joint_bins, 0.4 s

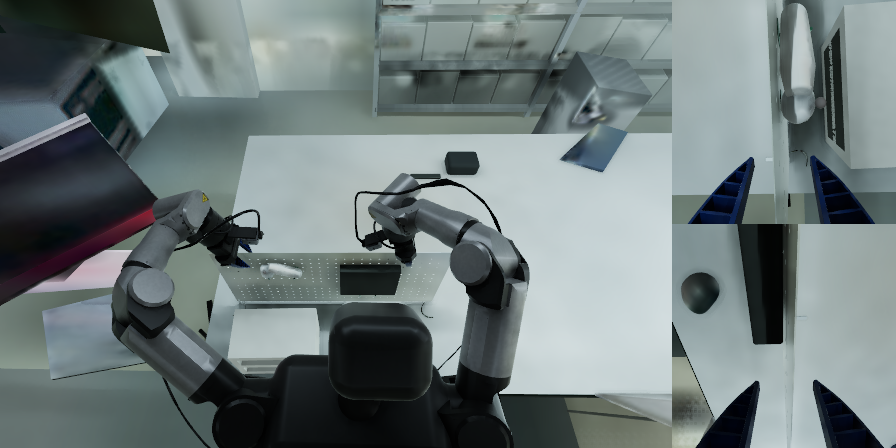R joints 45 -178 -55 -77 50 -77 43, 433 -161 354, 3 -23 -97, 100 2 2, 44. L joints 57 140 52 -71 -33 -74 2, 425 318 349, 1 -35 -93, -100 -1 -1, 45. Camera -103 23 1306, 56 3 -83, 2 -100 -2

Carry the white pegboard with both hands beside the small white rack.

122 130 126 135 125 117 124 152 119 129 129 136 128 114 124 153
